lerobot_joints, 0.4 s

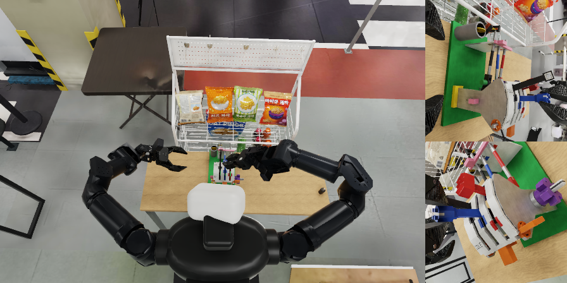R joints 84 -120 -82 -122 82 -40 4, 424 -51 233, 26 62 -74, -85 51 12, 22. L joints 92 130 46 -73 73 -29 -49, 475 141 138, 5 -88 -47, -100 -5 0, 80. Camera -112 20 1347, 50 -1 -86, 0 -100 1
{"right_j1.pos": 84.1, "right_j2.pos": -119.7, "right_j3.pos": -82.0, "right_j4.pos": -122.5, "right_j5.pos": 82.1, "right_j6.pos": -40.4, "right_j7.pos": 3.9, "right_grip.pos": 23, "left_j1.pos": 91.5, "left_j2.pos": 130.1, "left_j3.pos": 45.8, "left_j4.pos": -73.4, "left_j5.pos": 73.1, "left_j6.pos": -29.4, "left_j7.pos": -49.0, "left_grip.pos": 85}

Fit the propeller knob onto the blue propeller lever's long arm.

{"right_j1.pos": 84.2, "right_j2.pos": -121.3, "right_j3.pos": -80.3, "right_j4.pos": -115.7, "right_j5.pos": 100.9, "right_j6.pos": -36.8, "right_j7.pos": -23.5, "right_grip.pos": 0, "left_j1.pos": 91.5, "left_j2.pos": 130.1, "left_j3.pos": 45.8, "left_j4.pos": -73.4, "left_j5.pos": 73.1, "left_j6.pos": -29.4, "left_j7.pos": -49.0, "left_grip.pos": 86}
